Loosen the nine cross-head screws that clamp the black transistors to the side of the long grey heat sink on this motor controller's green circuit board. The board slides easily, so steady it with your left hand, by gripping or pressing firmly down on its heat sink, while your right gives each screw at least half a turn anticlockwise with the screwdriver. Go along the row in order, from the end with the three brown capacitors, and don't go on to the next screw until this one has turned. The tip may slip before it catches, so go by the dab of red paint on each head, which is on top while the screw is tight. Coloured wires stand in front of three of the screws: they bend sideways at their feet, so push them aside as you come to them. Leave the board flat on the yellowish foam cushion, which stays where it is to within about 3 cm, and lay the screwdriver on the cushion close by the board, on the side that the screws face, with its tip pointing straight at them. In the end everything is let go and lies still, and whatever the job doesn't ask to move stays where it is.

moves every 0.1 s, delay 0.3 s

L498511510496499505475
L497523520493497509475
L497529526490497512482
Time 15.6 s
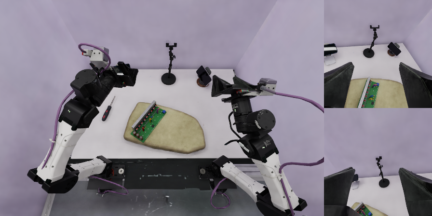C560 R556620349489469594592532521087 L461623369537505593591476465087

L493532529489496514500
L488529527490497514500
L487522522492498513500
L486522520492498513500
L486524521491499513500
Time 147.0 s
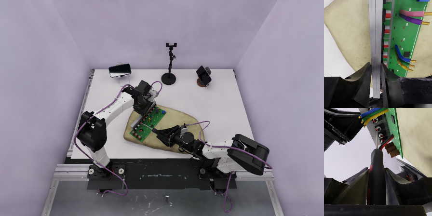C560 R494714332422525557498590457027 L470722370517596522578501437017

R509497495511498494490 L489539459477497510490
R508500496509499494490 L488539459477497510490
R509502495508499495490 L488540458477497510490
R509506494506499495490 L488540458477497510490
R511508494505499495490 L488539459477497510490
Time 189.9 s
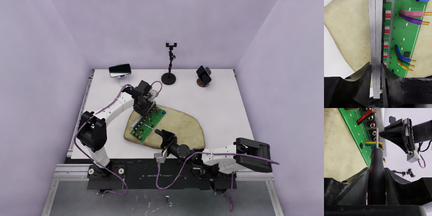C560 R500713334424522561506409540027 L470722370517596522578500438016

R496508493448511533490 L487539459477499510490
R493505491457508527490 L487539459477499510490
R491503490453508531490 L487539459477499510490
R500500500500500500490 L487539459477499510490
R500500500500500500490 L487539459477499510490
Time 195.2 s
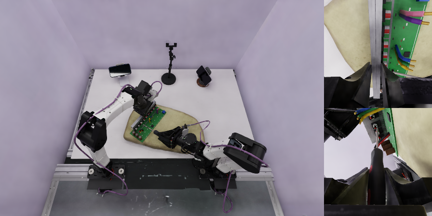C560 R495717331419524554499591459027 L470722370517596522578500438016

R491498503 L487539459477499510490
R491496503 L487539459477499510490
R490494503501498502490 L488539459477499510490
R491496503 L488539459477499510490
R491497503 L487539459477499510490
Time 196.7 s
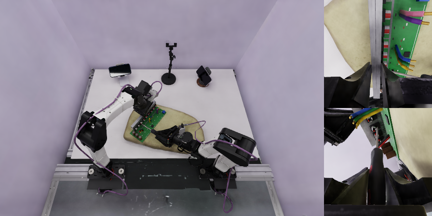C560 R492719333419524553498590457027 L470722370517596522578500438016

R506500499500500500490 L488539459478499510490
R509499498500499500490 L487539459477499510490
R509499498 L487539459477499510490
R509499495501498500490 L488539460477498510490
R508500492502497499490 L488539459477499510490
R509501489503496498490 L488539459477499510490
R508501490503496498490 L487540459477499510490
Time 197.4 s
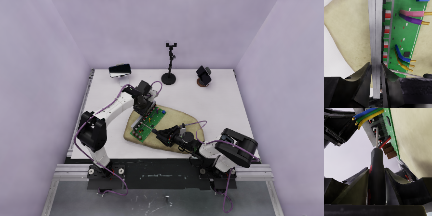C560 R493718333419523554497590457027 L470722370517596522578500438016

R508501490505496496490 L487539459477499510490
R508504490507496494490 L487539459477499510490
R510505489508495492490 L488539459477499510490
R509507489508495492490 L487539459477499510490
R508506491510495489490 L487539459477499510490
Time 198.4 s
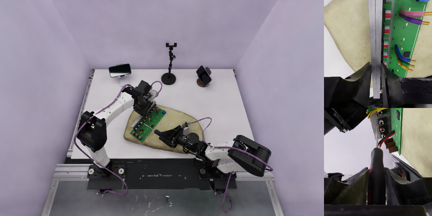C560 R497714330418520553506596473027 L470722370517596522578500438016

R500509498548485461490 L487539459477499510490
R501513498550484459490 L487539459477499510490
R502515498551484457490 L487539459477499510490
R502513498544486463490 L487539459477499510490
R502509500538489469490 L488539459477499510490
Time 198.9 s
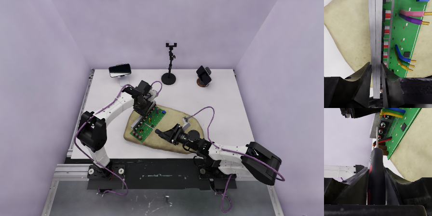C560 R498714330418524553539590520027 L470722370517596522578500438016

R503506501507498492490 L487539459477499510490
R502503502479506513490 L487539459477499510490
R501500501456513530490 L487539459477498510490
R500501499443516540490 L488539459478499510490
R499503495436515545490 L488539459478499510490
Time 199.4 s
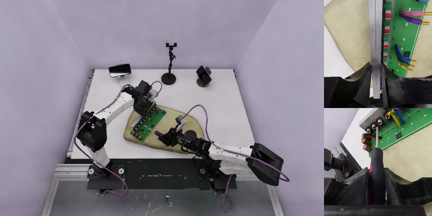C560 R498717330420529552556567549027 L470722370517596522578500438016

R497498494434516549490 L488539460478499510490
R495490498445514543490 L487540459477498510490
R494485501458511536490 L488540459477499510490
R494483503475507525490 L488540459477499510490
R495489502486503515490 L488540460477499510490
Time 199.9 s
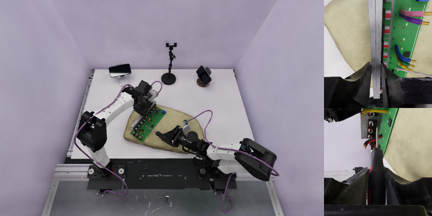C560 R498720330420529553520596478027 L470722370517596522578500438016

R495495501492500508490 L488539460477499510490
R495499500496499504490 L488539459478499510490
R494501501498499502490 L487539459477499510490
R492499502 L487539459477499510490
R492498503 L488540459477499510490
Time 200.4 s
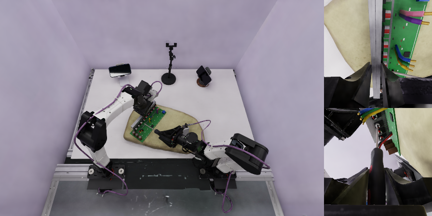C560 R496716331419523553499591458027 L470722370517596522578500438016

R491496503500498503490 L488539459477499510490
R491496503500498503490 L487539459477499510490
R491496503 L488539460478498510490
R490496502 L487539459477499510490
R490496502 L487539459477499510490
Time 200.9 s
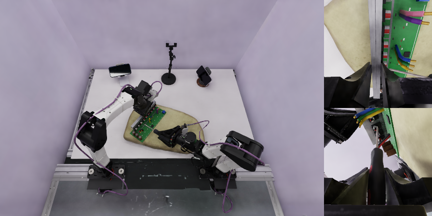C560 R495718332419524553499590457027 L470722370517596522578500438016

R490497502 L488539460477499510490
R491497503 L488539459477499510490
R491497503 L487539459478499510490
R490497503 L487540459477499510490
R491497501 L487539459477499510490
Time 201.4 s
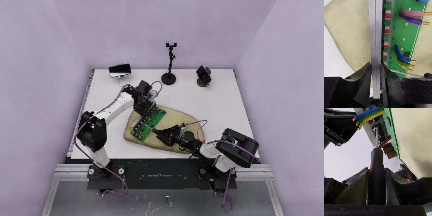C560 R493718334419524553498590457027 L470722370517596522578500438016

R500500500500500500490 L488540459477499510490
R500500500 L488539459477499510490
R501500500 L488538460478498510490
R502500499 L488539460477498510490
R503500500 L487539459477499510490
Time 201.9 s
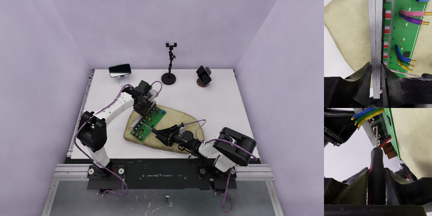C560 R492718334418523552498590456027 L470722370517596522578500438016

R503500500 L487539459477499510490
R506500500500499500490 L487540458477499510490
R508499499499498500490 L488539459477499510490
R509499498499496500490 L488539459477499510490
R510499495500496500490 L488539459477499510490
R509502489501495498490 L487539459477499510490
R509505486502495497490 L487539459477499510490
R508503487502496496490 L487539459477499510490
R508503488504496495490 L487539459477498510490
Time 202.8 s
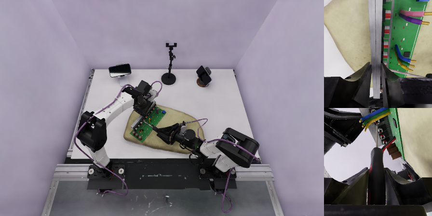C560 R494716335417521552496590457027 L470722370517596522578500438016

R508504488506495493490 L488539459477499510490
R509507487508495492490 L488539459478499510490
R509510487507495491490 L488539459478499510490
R506509488510494488490 L488539459477498510490
R503507489513493485490 L487540460477499510490
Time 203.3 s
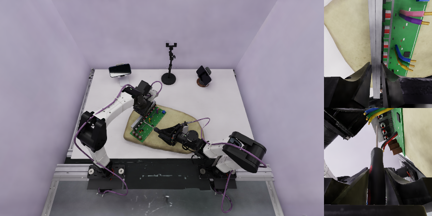C560 R496714332416519552498593463027 L470722370517596522578500438016

R501506490513493486490 L488540459477499510490
R500508492523491478490 L488539459477499510490
R499508495533488471490 L488539460478498510490
R499507496543486465490 L487539460477498510490
R499507496549484462490 L487539459477499510490
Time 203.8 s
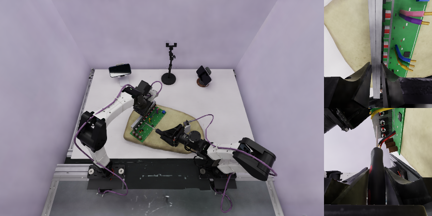C560 R499714330417522551511597477027 L470722370517596522578500438016

R501513496550483459490 L488539459477499510490
R502517497551484457490 L487539459477499510490
R503515499544487462490 L487539459477498510490
R503510500538489469490 L487539459477499510490
R503506502507498492490 L487539459477499510490
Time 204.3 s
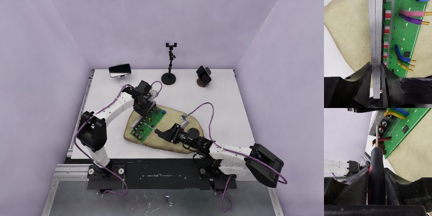C560 R498714330418527550546583532027 L470722370517596522578500438016

R503504503479507513490 L488539459478499510490
R501501501456513530490 L488538459478499510490
R500502499443515540490 L488539460478498510490
R498502494436515545490 L487540460477498510490
R496495494434515549490 L487540460477499510490
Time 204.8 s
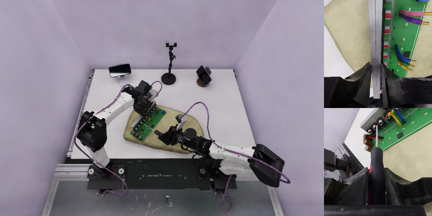C560 R499715331420529552553576539027 L470722370517596522578500438016

R494487497446513543490 L488539459477499510490
R494483501458511536490 L488539459477499510490
R494482502475506525490 L488539459477498510490
R495487502486503516490 L487539459477499510490
R496495501492501508490 L487539459477499510490
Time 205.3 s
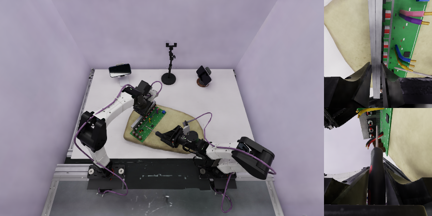C560 R497718330418527550512594469027 L470722370517596522578500438016

R496500501496500504490 L487539459477499510490
R495501501498499502490 L488539459477499510490
R494501502 L488539459477499510490
R493499502 L487539459477498510490
R491497503 L487539459477499510490
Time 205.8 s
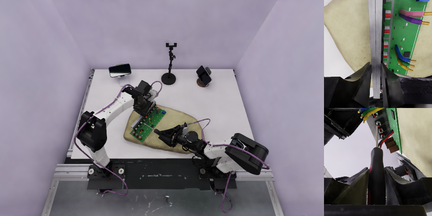C560 R496716331417523551499590457027 L470722370517596522578500438016

R491496504 L487539459477499510490
R491496504 L488539459477499510490
R491496503 L487539459478499510490
R491496503 L487539459477498510490
R491497504 L488539459478499510490
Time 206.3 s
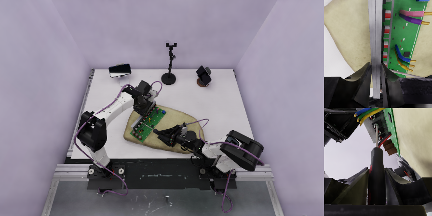C560 R495717333417524551499590457027 L470722370517596522578500438016

R500500500500500500490 L488540459477499510490
R500500500 L488539460477499510490
L488540459477499510490
L488539459477499510490
L487539459477498510490
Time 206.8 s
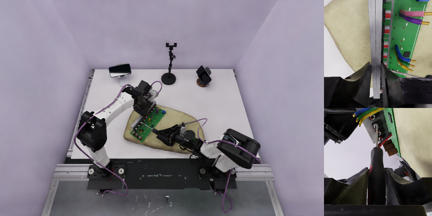C560 R493717333416523550499590457027 L470722370517596522578500438016

R501500498 L488539459477498510490
R501500498 L487539459477499510490
R501502498 L487539459477499510490
R501503498 L487539459477499510490
R503503498499498500490 L488539459477499510490
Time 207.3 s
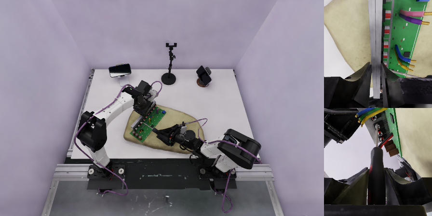C560 R494716333417522551498590457027 L470722370517596522578500438016

R506503497499496500490 L488539459477499510490
R507502497499496500490 L487539459477499510490
R507498496501495500490 L487539459477498510490
R507496494503496500490 L487539459477499510490
R506497493504496499490 L488539459478499510490
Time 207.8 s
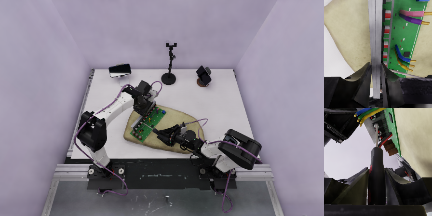C560 R495717333416523549499590456027 L470722370517596522578500438016

R506499492506495496490 L487539459477499510490
R506501493508495494490 L488539459477499510490
R507501492510494493490 L488540459477499510490
R506504494508495493490 L488539459478498510490
R503506493511495489490 L487539459477499510490
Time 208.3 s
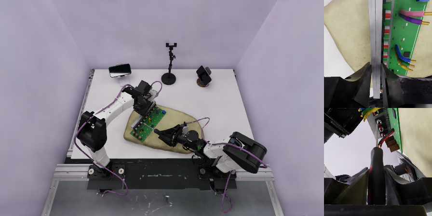C560 R496714331415521548500592461027 L470722370517596522578500438016

R500506493515494486490 L488539460477499510490
R500506494527491478490 L488540459477499510490
R499505498538488472490 L487539459477499510490
R497504500546486466490 L487539459477499510490
R497505501550485463490 L488539460478499510490
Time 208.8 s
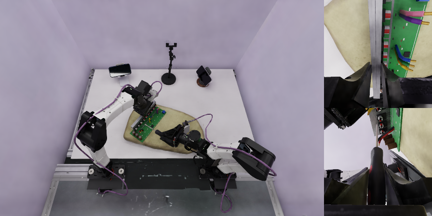C560 R499714329415523547512596475027 L470722370517596522578500438016

R499509501552485461490 L488539459477499510490
R501511502553485460490 L487539459477499510490
R502510505546488465490 L488539460477498510490
R502506506539490471490 L487539459477499510490
R501502508507499494490 L487539459477499510490
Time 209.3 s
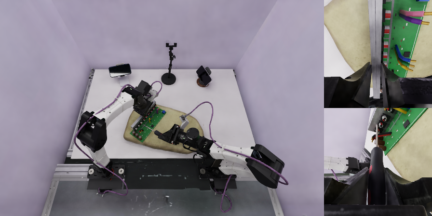C560 R498715328416529546547582532027 L470722370517596522578500438016

R500498507479507514490 L487539459477499510490
R498495506456514531490 L487539459477499510490
R497496503443516541490 L487539459477499510490
R496497499436516546490 L487539459477499510490
R494490498435516550490 L487539459477499510490
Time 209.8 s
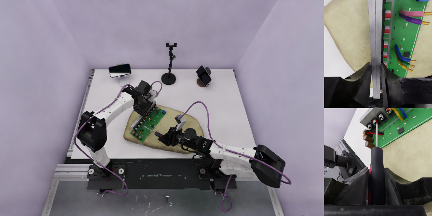C560 R499716329419532548553575539027 L470722370517596522578500438016

R491480502447514544490 L488539459477499510490
R490475505459511537490 L487539459477499510490
R490473507476507527490 L487539459477499510490
R492479506487503518490 L487539459477498510490
R493488505494501510490 L487539459478499510490
